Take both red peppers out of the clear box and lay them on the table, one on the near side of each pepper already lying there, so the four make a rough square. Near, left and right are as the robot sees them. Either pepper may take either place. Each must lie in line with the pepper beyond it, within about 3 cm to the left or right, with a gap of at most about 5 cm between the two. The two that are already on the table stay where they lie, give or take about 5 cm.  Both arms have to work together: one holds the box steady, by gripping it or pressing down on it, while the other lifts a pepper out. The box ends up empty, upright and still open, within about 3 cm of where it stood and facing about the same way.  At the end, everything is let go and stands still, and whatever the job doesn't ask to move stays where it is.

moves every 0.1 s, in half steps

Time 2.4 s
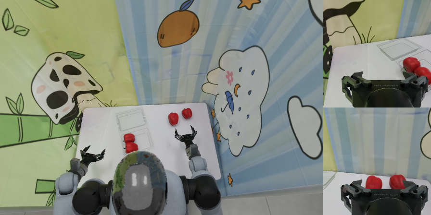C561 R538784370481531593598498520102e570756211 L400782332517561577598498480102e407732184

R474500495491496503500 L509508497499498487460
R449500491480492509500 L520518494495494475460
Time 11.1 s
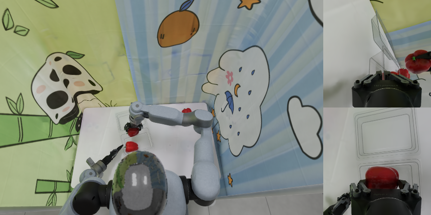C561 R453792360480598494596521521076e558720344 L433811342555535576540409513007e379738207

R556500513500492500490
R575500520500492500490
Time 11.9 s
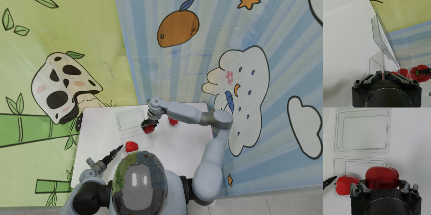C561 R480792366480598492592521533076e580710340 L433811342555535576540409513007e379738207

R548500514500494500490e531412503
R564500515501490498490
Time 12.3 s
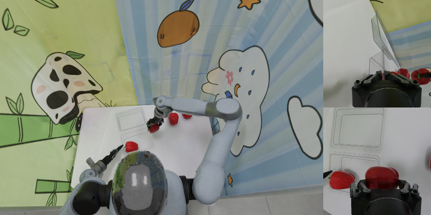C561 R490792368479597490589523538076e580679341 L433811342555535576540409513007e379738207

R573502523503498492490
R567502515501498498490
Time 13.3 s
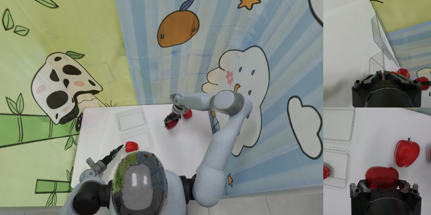C561 R519792374481598490589522541076e574652334 L433811342555535576540409513007e379738207

R580500523e500478488
R555500519
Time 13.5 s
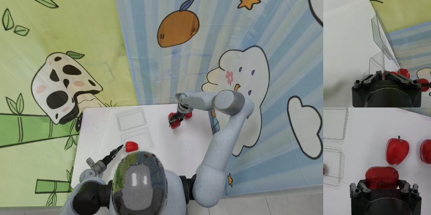C561 R526792376481598490589521540076e574650333 L433811342555535576540409513007e379738207

R551500516
R560500517e504492493
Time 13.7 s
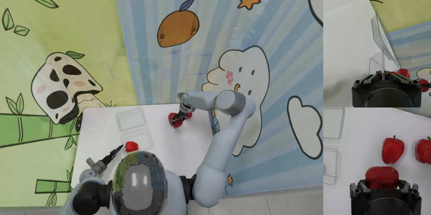C561 R530792377481598490589521541076e575649333 L433811342555535576540409513007e379738207

R579500522e503490492
R555500519
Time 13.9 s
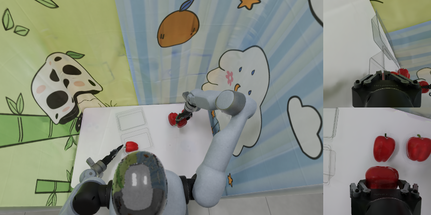C561 R537792378482598490589521540076e576648332 L433811342555535576540409513007e379738207

R550508518
R558516516e496506507
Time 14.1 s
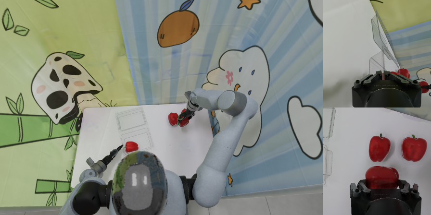C561 R542793380481598490589521540076e576649332 L433811342555535576540409513007e379738207

R576522518e492508509
R553516513
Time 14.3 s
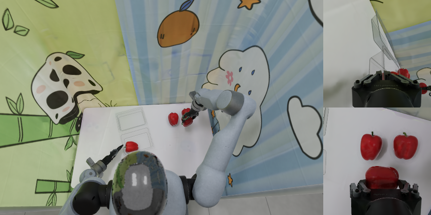C561 R548794381481598490589521540076e575650333 L433811342555535576540409513007e379738207

R533534512
R523556508e476534530
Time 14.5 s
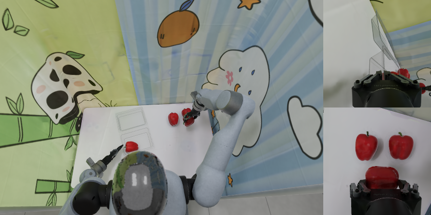C561 R551798382481598491589521540076e575652334 L433811342555535576540409513007e379738207

R528568504e471542534
R522542502
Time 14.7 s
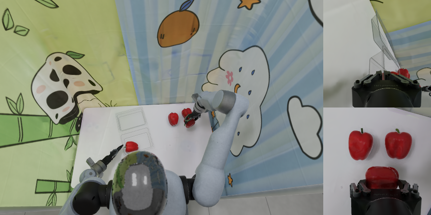C561 R553804382481598490589521540076e572655337 L433811342555535576540409513007e379738207

R509536504
R501538506
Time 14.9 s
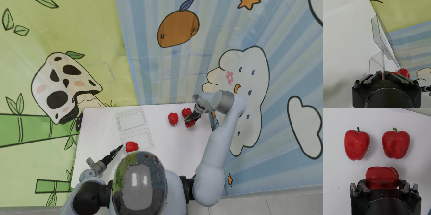C561 R554807383482598490589521540076e572658338 L433811342555535576540409513007e379738207

R500542500
R500534500e486524515
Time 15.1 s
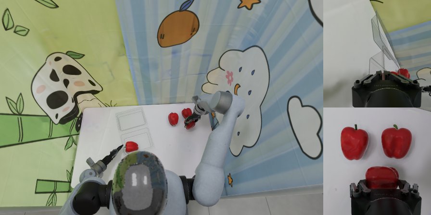C561 R554811382481598490589521540076e571661340 L433811342555535576540409513007e379738207

R500522504e485516512
R502518501
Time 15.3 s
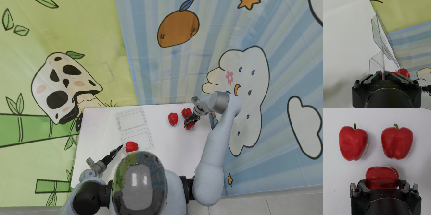C561 R554813382482598490589521540076e570662341 L433811342555535576540409513007e379738207

R502516504
R502518501
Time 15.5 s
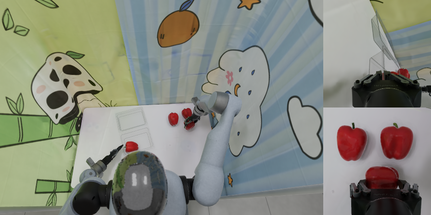C561 R554815382482598490589521540076e570664341 L433811342555535576540409513007e379738207

R501518503
R499516502
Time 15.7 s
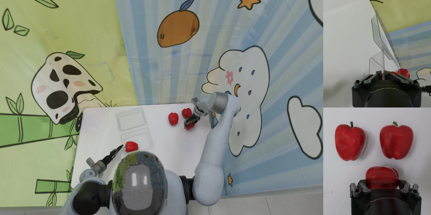C561 R554816382482598490589521540076e570665342 L433811342555535576540409513007e379738207

R499514502
R498510503502500501523
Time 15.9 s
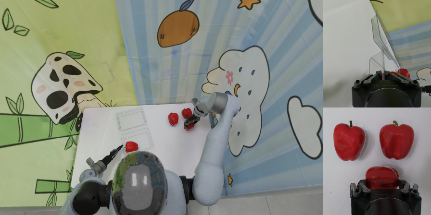C561 R554817382482598490589521540077e570666342 L433811342555535576540409513007e379738207

R500504504502500501523
R501502503500500500519
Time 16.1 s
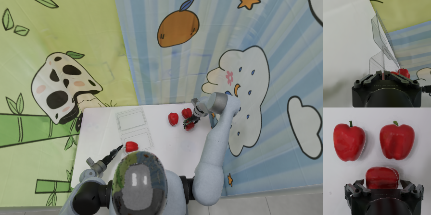C561 R554818382481598490589521540094e570666342 L433811342555535576540409513007e379738207

R501502503500500500506
hold
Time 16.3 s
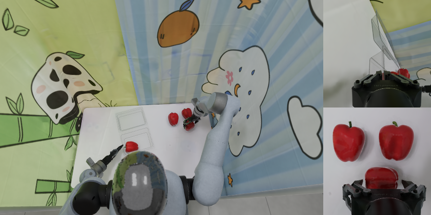C561 R554818383482598490589521540097e570666342 L433811342555535576540409513007e379738207

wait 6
R506470502
R511440505
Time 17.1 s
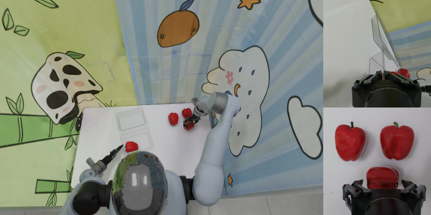C561 R554815383481598490589521540097e570664341 L433811342555535576540409513007e379738207

R518410509502496501500
R520400506502494501500
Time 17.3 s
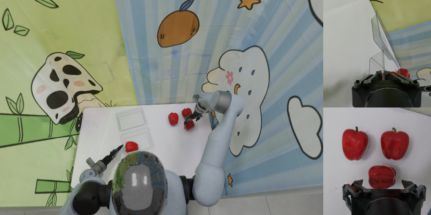C561 R556805384481598490588522542097e571657338 L433811342555535576540409513007e379738207

R492404495507482504500
R461414482509470508500
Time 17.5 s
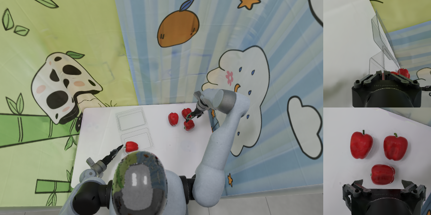C561 R554796384480598492584522550097e571650335 L433811342555535576540409513007e379738207

R439450470508470510500
R431478470507474507500
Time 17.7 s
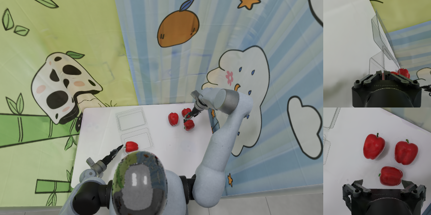C561 R548792381477597493578522559097e571646332 L433811342555535576540409513007e379738207

R435494465506476506500
R435496468506474506500
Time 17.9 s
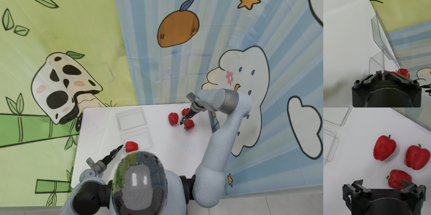C561 R541791378476597493572523566097e569644332 L433811342555535576540409513007e379738207

R435498468508474505500
R436498470507476507500e506494494
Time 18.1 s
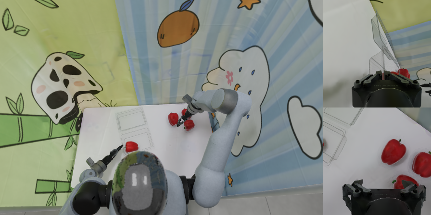C561 R535791376474596494565522573097e569643331 L433811342555535576540409513007e379738207

R435496468506476506500e513500494
R431498470507476507500
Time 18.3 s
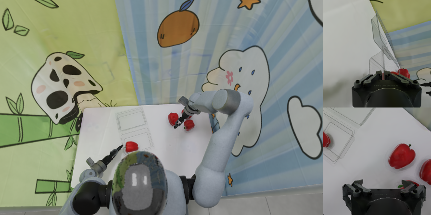C561 R528791373473596494558521579097e569643331 L433811342555535576540409513007e379738207

R432498468507476507500
R437498469506476506487
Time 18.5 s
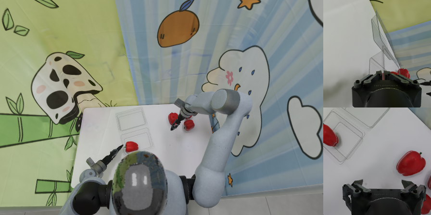C561 R521791370471595494550521584096e569643331 L433811342555535576540409513007e379738207

R434496469506476506487e508508503
R436498470506476506490e515512503
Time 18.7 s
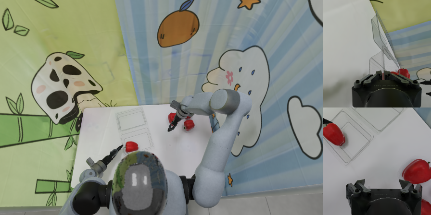C561 R515790368470595494542519589086e568643331 L433811342555535576540409513007e379738207

R434500467506476509500
R432500468507476507500
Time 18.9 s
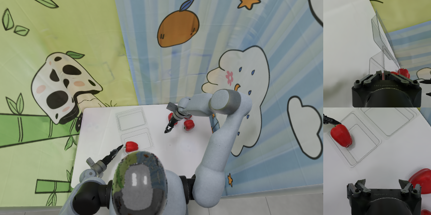C561 R508790365467594494534518592085e568644332 L433811342555535576540409513007e379738207

R435500468506476506500
R435498468506474506500e505518510
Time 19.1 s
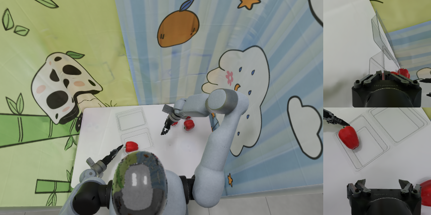C561 R501790363466594493525516595085e567645333 L433811342555535576540409513007e379738207

R435500468508474505500e511524512
R434498469507478507500
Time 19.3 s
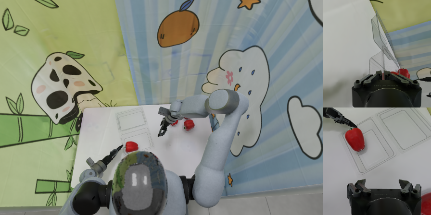C561 R495789360465593493516514598085e567647334 L433811342555535576540409513007e379738207

R435498468506476506500
R432500468507474507500e492522516
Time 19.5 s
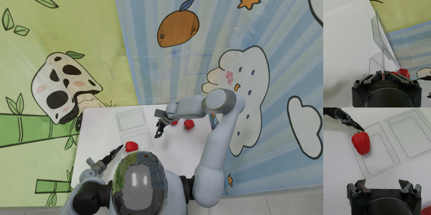C561 R488789357463593492507511599085e565648336 L433811342555535576540409513007e379738207

R436500470507476507500e501530517
R435500468505478508500
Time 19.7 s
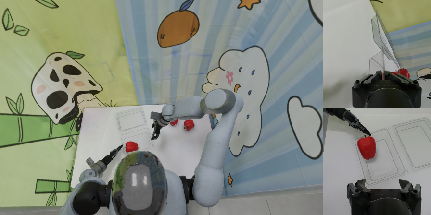C561 R481789354462592491499509600085e565651337 L433811342555535576540409513007e379738207

R434498469506476506500
R436498470507476507500e488530518
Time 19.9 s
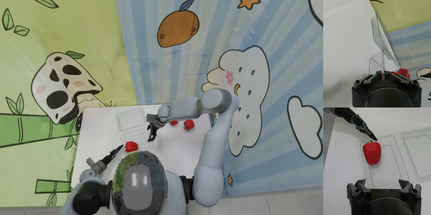C561 R475789351460591490489507599085e562653339 L433811342555535576540409513007e379738207

R435502475508476505500e496540521
R438506474506478506500
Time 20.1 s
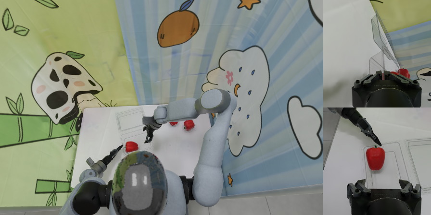C561 R468789348459591489481504598085e561656341 L433811342555535576540409513007e379738207

R441504476506480506500
R462504485504486505500e499532513
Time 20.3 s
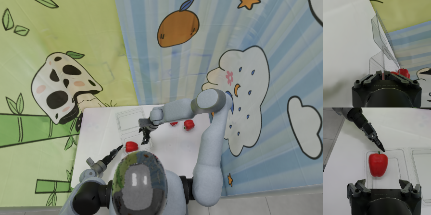C561 R463790346459590488474501597085e559659342 L433811342555535576540409513007e379738207

R472510492503492502500e509544515
R477516492
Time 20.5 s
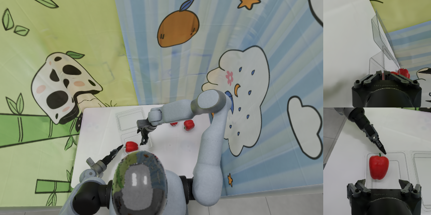C561 R461791345458590487472501596085e560663344 L433811342555535576540409513007e379738207

R477516492502498501500
R484514495e502534511
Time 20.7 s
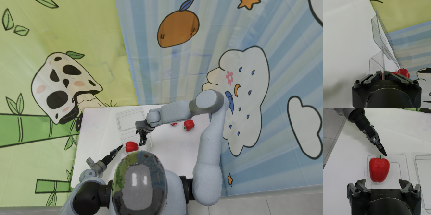C561 R459792344458590487471500596085e559665345 L433811342555535576540409513007e379738207

R488512497e511536509
R488510497499500502500
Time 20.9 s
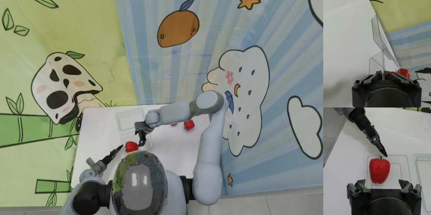C561 R457793343458590487471500596085e560668346 L433811342555535576540409513007e379738207

R489508498
R489508498502498501500
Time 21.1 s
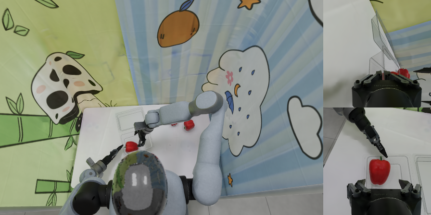C561 R456794343458590487471500596085e559670346 L433811342555535576540409513007e379738207

R488508497e501524506
R491506499e507524504
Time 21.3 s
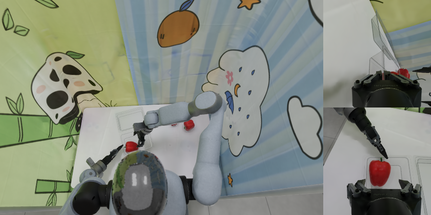C561 R455795343458590487470499595085e559671347 L433811342555535576540409513007e379738207

R497502501
hold
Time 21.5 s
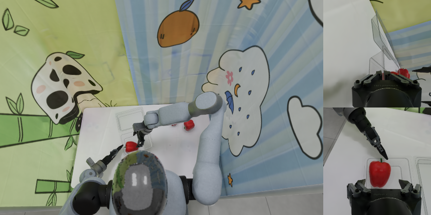C561 R455795343457590487470499595085e559673347 L433811342555535576540409513007e379738207

hold
hold
R491520499
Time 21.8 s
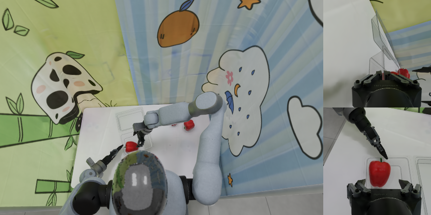C561 R455796343457590487470499595085e559673347 L433811342555535576540409513007e379738207

R482540495
R473556490
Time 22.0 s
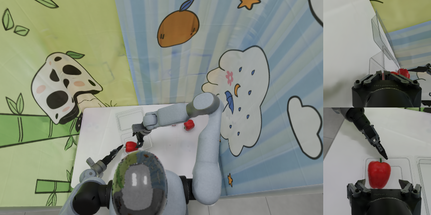C561 R452800342458590487470499595085e557677348 L433811342555535576540409513007e379738207

R473558490e480566513
R479544491e490560508
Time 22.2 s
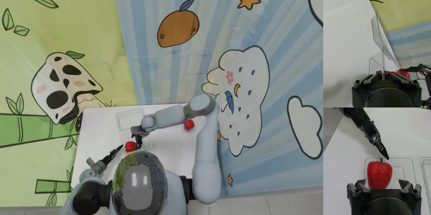C561 R450805341458590487470499595085e555682349 L433811342555535576540409513007e379738207

R481534492
R482530498
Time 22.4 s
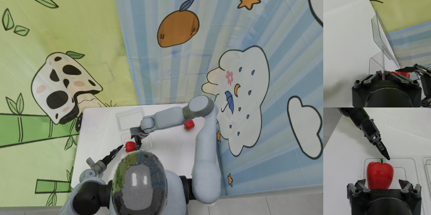C561 R449808341458590487470499595085e554686349 L433811342555535576540409513007e379738207

R484528495
R486524496
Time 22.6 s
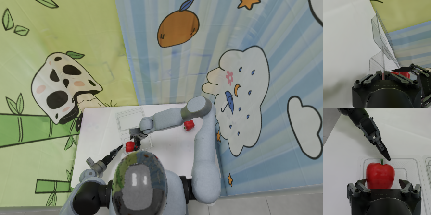C561 R447811341458590487470500595085e552689350 L433811342555535576540409513007e379738207

R492516497e502530501
R493512500e506530499
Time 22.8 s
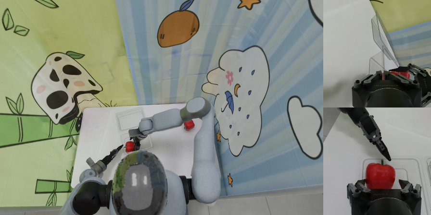C561 R446813340458590487470499595085e552691350 L433811342555535576540409513007e379738207

R491510499
R490512501
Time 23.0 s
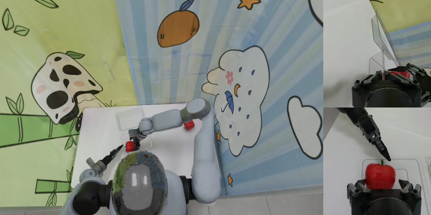C561 R446814341458590487470499595085e552693350 L433811342555535576540409513007e379738207

R491514499
R491514499
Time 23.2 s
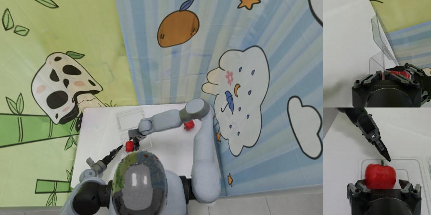C561 R445815340458590487470500595085e551694350 L433811342555535576540409513007e379738207

R496508500
R498504499500500500465e506514499
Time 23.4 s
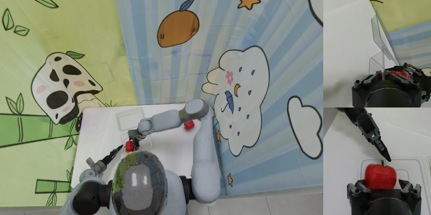C561 R445816340458590487470499595080e551695350 L433811342555535576540409513007e379738207

R500502500500500500465e506512499
R498500499500500500474
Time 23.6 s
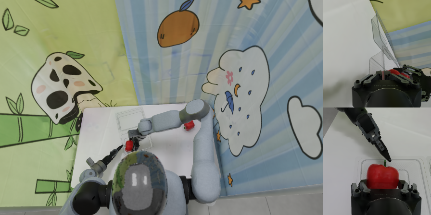C561 R445816340458590487470499595072e552696350 L433811342555535576540409513007e379738207

R500500500500500500479
R500500500500500500479
R500500500500500500479
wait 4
R508478503
